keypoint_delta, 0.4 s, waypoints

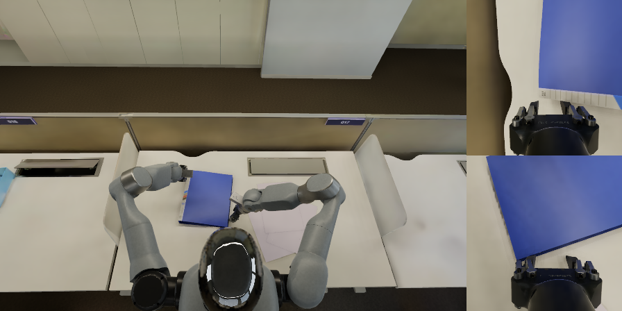R 29 1383 561, -31 94 14, 41 0 91, 61. L -237 1360 806, 10 86 49, -5 50 -86, 45. Camera 1502, 2 82 57, 100 -3 0

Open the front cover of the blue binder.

R456499459495499522515500501 L510500510505497502514502493
